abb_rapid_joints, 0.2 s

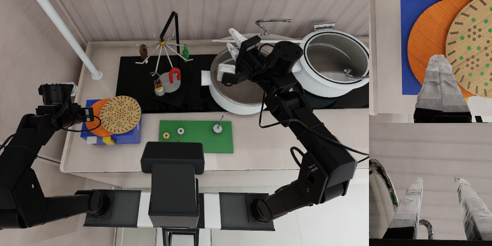R joints 22 93 -90 -5 10 -92, 440 -143 412, 85 52 -7, 7 2 100, 39. L joints 2 79 -67 38 -1 -2, 302 341 201, 54 3 -84, 7 -100 1, 0. Camera 9 -31 844, 37 2 -93, 3 -100 -1
T_ROB_R: MoveAbsJ [21.6,92.7,-90.3,-4.8,9.7,-92.4], vmax, fine, tool0;
T_ROB_R: g_MoveTo 39.3;
T_ROB_L: MoveAbsJ [2.2,79.1,-66.8,38.1,-0.8,-2.0], vmax, fine, tool0;
T_ROB_L: g_MoveTo 0.0;

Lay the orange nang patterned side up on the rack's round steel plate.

T_ROB_R: MoveAbsJ [24.7,92.5,-83.5,-11.7,13.1,-92.8], vmax, fine, tool0;
T_ROB_R: g_MoveTo 39.7;
